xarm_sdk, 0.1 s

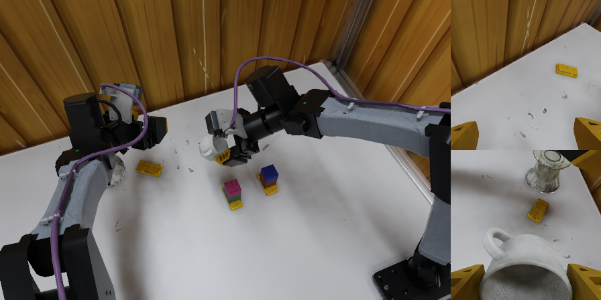R 390 19 162, 24 78 -58, 97 -14 21, 59. L 501 143 181, 58 -66 -48, -65 -73 21, 66. Camera 5 145 803, 49 -19 -85, -36 -93 0
right.set_servo_cartesian([390.4, 19.5, 161.8, 160.3, -51.9, 97.6])
right.set_gripper_position(540)
left.set_servo_cartesian([500.7, 143.5, 181.0, 156.4, -58.3, -21.4])
left.set_gripper_position(601)

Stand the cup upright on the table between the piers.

right.set_servo_cartesian([355.5, -23.8, 138.5, 168.8, -28.8, 95.3])
right.set_gripper_position(165)
left.set_servo_cartesian([492.4, 156.7, 118.6, 183.3, -44.6, -53.1])
left.set_gripper_position(528)
